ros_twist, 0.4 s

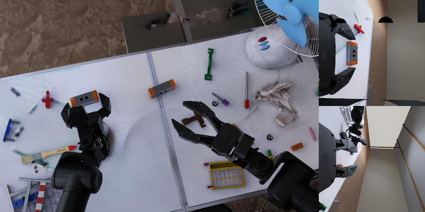R 410 -131 220, 80 60 -6, 60 -80 7, 54. L 632 132 21, 88 0 -48, 0 -100 0, 107. Camera 150 21 1112, 32 -11 -94, -33 -94 0

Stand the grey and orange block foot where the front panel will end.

right_twist: {linear: {x: 0.087, y: -0.003, z: -0.099}, angular: {x: -0.11, y: 0.38, z: -0.32}}
right_gripper: {position: 0.107}
left_twist: {linear: {x: -0.073, y: 0.019, z: 0.063}, angular: {x: 0.01, y: 0.02, z: -0.07}}
left_gripper: {position: 0.107}
